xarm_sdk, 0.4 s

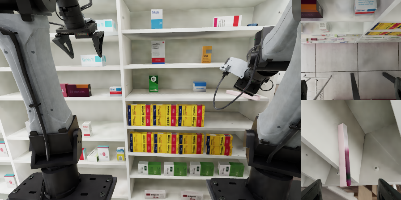R 328 -324 83, 90 -26 -36, 19 -52 84, 61. L 274 258 194, 44 -1 -90, 0 -100 1, 98. Camera -254 4 173, 96 6 -26, 6 -100 -2
right.set_servo_cartesian([327.5, -324.1, 82.6, 113.4, -24.4, 63.7])
right.set_gripper_position(527)
left.set_servo_cartesian([274.1, 257.6, 194.2, 179.2, -26.3, 0.6])
left.set_gripper_position(850)

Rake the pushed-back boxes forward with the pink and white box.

right.set_servo_cartesian([340.3, -350.8, 85.2, 92.8, -6.3, 67.3])
right.set_gripper_position(432)
